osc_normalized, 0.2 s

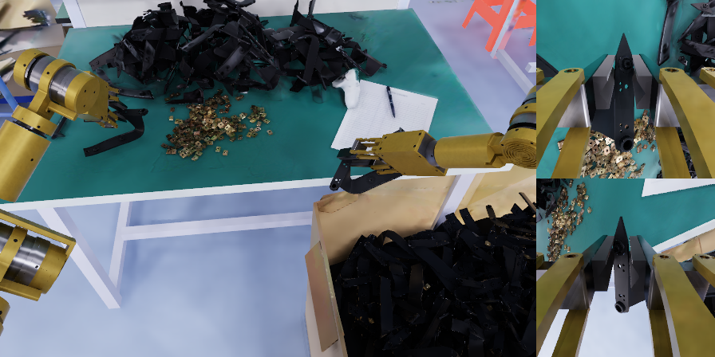R 609 -140 96, 61 43 -66, -15 -76 -64, 14. L 801 381 78, 63 -2 -77, 77 -7 63, 16. Camera 9 50 739, 65 -2 -76, -4 -100 -1

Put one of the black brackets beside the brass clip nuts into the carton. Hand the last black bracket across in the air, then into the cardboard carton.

[-0.459, -0.337, -0.414, -0.314, 0.123, 0.182, 1.00, 0.000, 0.000, 0.000, 0.000, 0.000, 0.000, 1.00]
